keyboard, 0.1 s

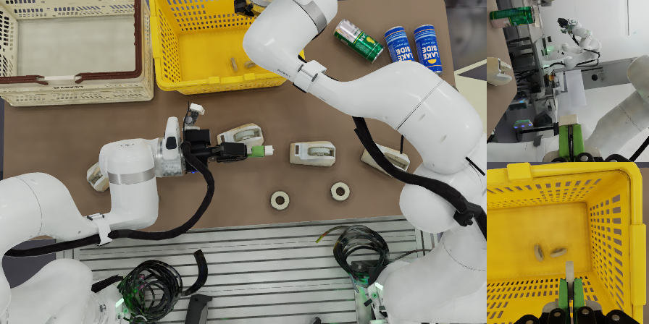R 37 1156 530, -1 99 17, 100 0 6, 7. L 27 1207 227, 100 0 6, 0 -100 0, 3. Camera 1420, -1 99 17, 100 1 0

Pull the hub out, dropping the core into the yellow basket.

R> s1 x7 L> x3
